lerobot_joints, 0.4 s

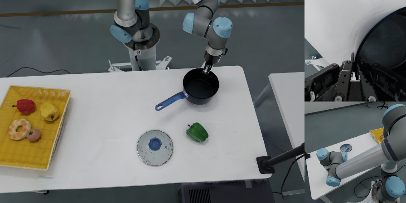R joints 180 -100 -119 -51 86 0, 155 477 86, 7 1 -100, 100 -2 6, 6. Camera 833 543 1022, -39 -22 -89, -46 89 -2
{"j1.pos": 179.5, "j2.pos": -99.9, "j3.pos": -119.2, "j4.pos": -50.9, "j5.pos": 85.9, "j6.pos": 0.1, "grip.pos": 7}

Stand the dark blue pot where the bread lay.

{"j1.pos": 179.4, "j2.pos": -102.5, "j3.pos": -120.8, "j4.pos": -46.9, "j5.pos": 86.0, "j6.pos": 0.0, "grip.pos": 0}
